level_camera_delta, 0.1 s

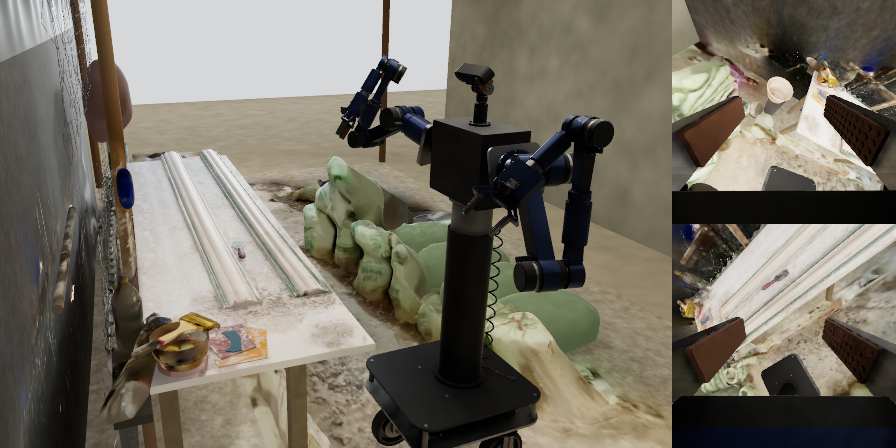R 14 470 2280, -51 83 -24, 16 37 92, 75. L 330 474 1303, -72 63 -28, -61 -39 68, 75. Base. Camera 885, 0 34 94, 100 0 0

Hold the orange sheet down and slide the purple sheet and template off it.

R500500500500500500501 L500500500 B507507499
